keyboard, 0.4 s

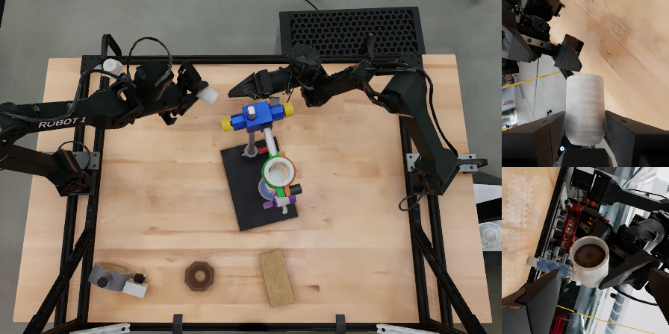R -50 825 373, -96 -1 -28, 10 -94 -32, 62. L -132 822 378, 64 61 47, -52 79 -32, 38. Camera 949, -1 98 21, 100 1 0

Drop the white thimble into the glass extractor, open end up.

L> d3 r2 s3 k2 l2 x38
